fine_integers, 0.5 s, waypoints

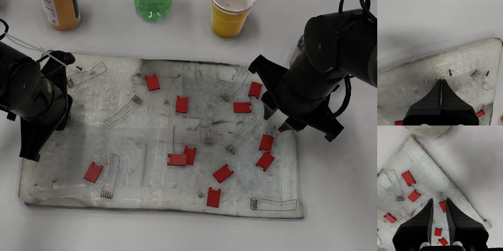R 343 -172 47, 8 9 -99, -67 -73 -12, 19. L 343 142 27, 26 -12 -96, 93 -23 28, 0. Camera -3 4 710, 44 -6 -89, 0 -100 7
34268,-17163,4741,-28185,11056,-658,1911,34281,14160,2719,22726,17703,1925,0

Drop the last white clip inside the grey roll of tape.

34794,-17818,4418,-28349,10996,-748,1874,33328,14833,1235,22994,18057,1610,0
